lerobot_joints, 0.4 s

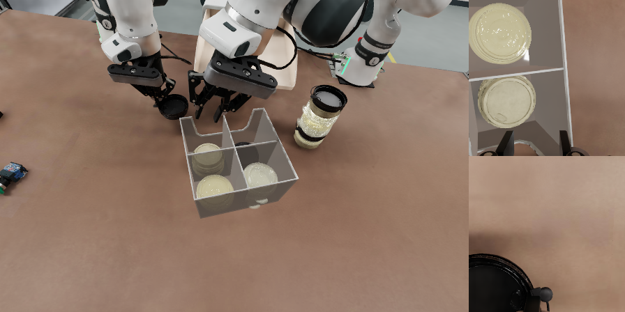R joints -2 12 36 -138 -9 147 40, 406 -236 78, -2 3 -100, 2 -100 -3, 1. L joints -51 39 7 -79 -17 134 -50, 560 -57 201, 12 -32 -94, 24 -91 34, 42. Camera 932 5 567, -59 2 -81, -9 99 9
{"right_j1.pos": -1.8, "right_j2.pos": 12.0, "right_j3.pos": 35.8, "right_j4.pos": -137.6, "right_j5.pos": -9.0, "right_j6.pos": 147.5, "right_j7.pos": 40.4, "right_grip.pos": 1, "left_j1.pos": -51.0, "left_j2.pos": 38.6, "left_j3.pos": 7.2, "left_j4.pos": -78.7, "left_j5.pos": -17.1, "left_j6.pos": 134.2, "left_j7.pos": -50.0, "left_grip.pos": 48}

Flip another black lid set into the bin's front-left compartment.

{"right_j1.pos": -14.4, "right_j2.pos": 9.5, "right_j3.pos": 36.6, "right_j4.pos": -121.0, "right_j5.pos": 22.9, "right_j6.pos": 122.8, "right_j7.pos": -4.6, "right_grip.pos": 0, "left_j1.pos": -47.5, "left_j2.pos": 28.8, "left_j3.pos": 0.0, "left_j4.pos": -88.7, "left_j5.pos": -12.1, "left_j6.pos": 143.3, "left_j7.pos": -11.2, "left_grip.pos": 75}
